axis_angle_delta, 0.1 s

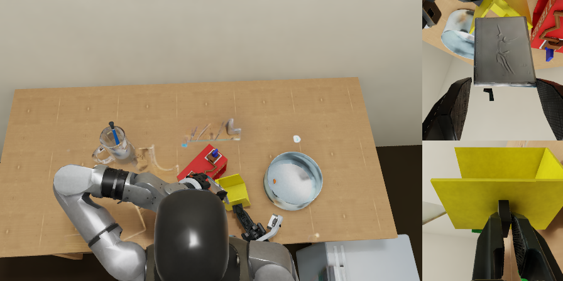R 156 -110 78, 89 46 -8, 4 -25 -97, 9. L 184 -39 224, 35 -57 -74, 70 69 -20, 60. Camera -42 -15 1046, 39 -3 -92, -4 -100 1

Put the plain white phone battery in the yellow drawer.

right position: -0.1 0.2 0.0; rotation: 0.73 -0.11 0.68 0.4; gripper: 0.0
left position: 0.9 -2.1 1.6; rotation: 0.23 -0.75 -0.62 12.9; gripper: 1.9
